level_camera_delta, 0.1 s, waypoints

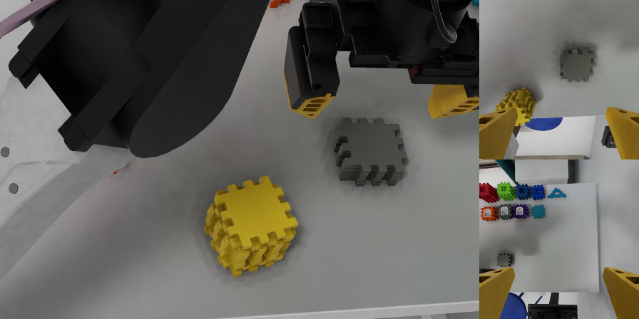R 481 419 602, -8 89 45, 99 2 15, 94. L 224 613 501, 1 100 0, 99 -1 12, 93. Camera 721, 16 81 57, 98 -19 0

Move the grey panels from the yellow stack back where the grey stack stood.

done
